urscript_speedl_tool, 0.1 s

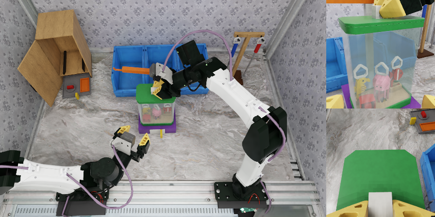R -28 680 459, -82 58 -2, -2 -1 100, 18. L -93 739 321, 43 0 90, 90 0 -43, 64. Camera 943, 0 87 49, 100 0 0

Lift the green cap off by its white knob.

speedl(in_tool([0.016, -0.006, -0.013, 0.04, -0.02, 0.01]), a=5) # right
rq_move(222) # right
speedl(in_tool([0.000, 0.000, 0.000, 0.00, 0.00, 0.00]), a=5) # left
rq_move(81) # left
